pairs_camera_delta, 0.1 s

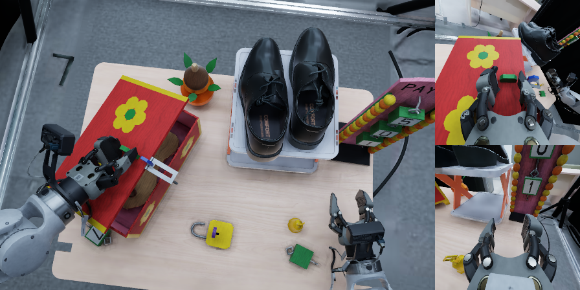R 303 116 834, -12 -95 28, 99 -13 -2, 60. L -185 10 710, 61 -62 49, 76 30 -57, 39. Camera 943, 0 -24 -97

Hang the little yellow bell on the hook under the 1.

R: position x=-10 y=+25 z=+2 rotation rx=-3.7 ry=+0.6 rz=-2.4 grip=-1 | L: position x=-9 y=-10 z=-11 rotation rx=-1.6 ry=+2.9 rz=-1.3 grip=-13
